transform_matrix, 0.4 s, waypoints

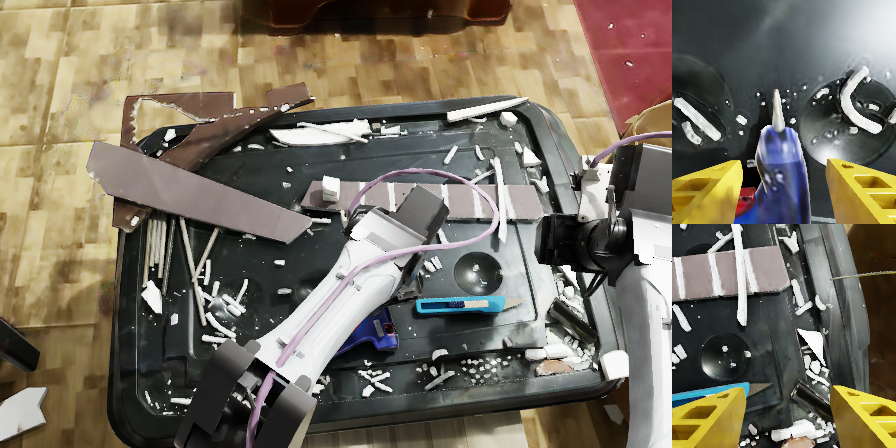R 398 -273 148, 42 -4 -91, -8 -100 0, 51. L 369 -17 38, 17 6 -98, 27 -96 -2, 51. Camera 71 17 866, 44 2 -90, 2 -100 -2
right matrix: 0.903 -0.085 0.420 0.398 -0.076 -0.996 -0.037 -0.273 0.422 0.002 -0.907 0.148; gripper: 0.051
left matrix: 0.949 0.267 0.168 0.369 0.260 -0.964 0.062 -0.017 0.178 -0.016 -0.984 0.038; gripper: 0.051

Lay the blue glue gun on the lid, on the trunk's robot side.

right matrix: 0.904 -0.085 0.420 0.399 -0.076 -0.996 -0.038 -0.273 0.421 0.002 -0.907 0.148; gripper: 0.052
left matrix: 0.921 0.005 0.389 0.357 0.012 -1.000 -0.015 0.003 0.389 0.018 -0.921 0.111; gripper: 0.052
